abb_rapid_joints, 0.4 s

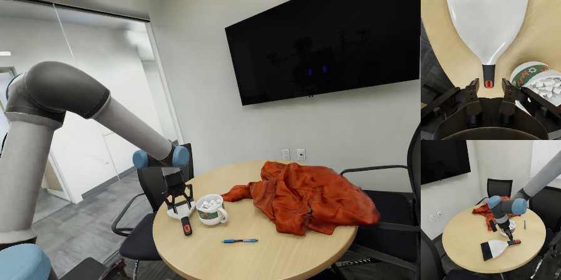R joints -178 -58 107 -126 -102 -44, 523 103 87, -21 -22 -95, 74 -67 0, 48. Camera -19 -514 561, 79 56 -25, 52 -82 -23
MoveAbsJ [-177.6,-57.9,107.0,-126.5,-102.4,-44.0], vmax, fine, tool0;
g_MoveTo 48.0;

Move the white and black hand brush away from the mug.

MoveAbsJ [-177.4,-56.7,107.0,-127.2,-102.4,-43.9], vmax, fine, tool0;
